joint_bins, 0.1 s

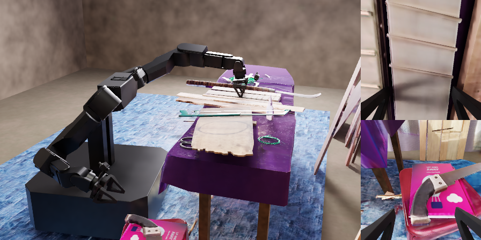R joints -137 165 114 -111 -53 43 33, 260 -502 -143, 93 -7 -37, -8 -100 1, 74. L joints 111 -45 -117 63 108 8 -78, 684 389 30, 15 -1 -99, -10 -100 -1, 79. Torso joints 340. Base. Camera 739 -1790 661, -17 92 -34, 98 18 0

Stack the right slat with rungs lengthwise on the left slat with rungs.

128 128 128 128 128 128 128 190 127 128 128 128 128 128 129 202 128 128 128 128
